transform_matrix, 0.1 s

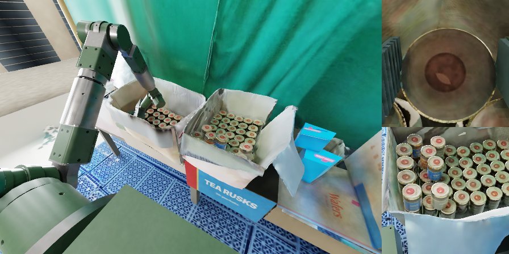R 478 -191 485, 23 80 -55, 96 -28 0, 86. L 531 677 79, -26 62 -74, 82 55 18, 48. Base. Head 29 40. Camera 131 30 583, 67 37 -65, 46 -89 -3
right matrix: 0.155 0.960 0.234 0.478 0.529 -0.281 0.801 -0.191 0.834 -0.001 -0.551 0.485; gripper: 0.086
left matrix: -0.517 0.816 -0.258 0.531 0.560 0.551 0.619 0.677 0.648 0.175 -0.741 0.079; gripper: 0.048
base: 0.000 0.000 0.000
head: 0.499 0.700

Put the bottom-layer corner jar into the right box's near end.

right matrix: 0.156 0.960 0.234 0.478 0.529 -0.281 0.801 -0.192 0.835 -0.001 -0.551 0.485
left matrix: -0.513 0.819 -0.258 0.529 0.564 0.548 0.618 0.677 0.647 0.172 -0.743 0.093; gripper: 0.004
head: 0.499 0.698
